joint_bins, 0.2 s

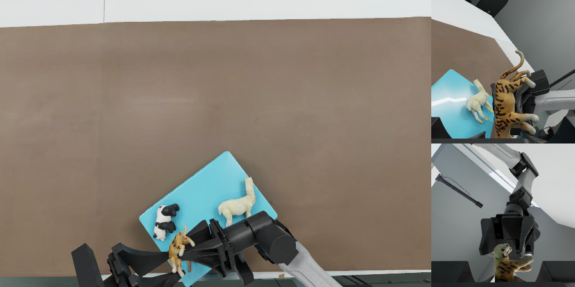R joints 47 124 82 69 -62 -106, 287 83 309, -35 91 22, -55 -39 74, 23. L joints -41 69 59 -5 16 -38, 248 101 287, 53 -81 -24, -53 -54 65, 48. Camera 409 8 865, 14 1 -99, -2 -100 -1

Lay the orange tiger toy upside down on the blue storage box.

128 128 128 128 128 128 0 128 128 128 128 128 128 164
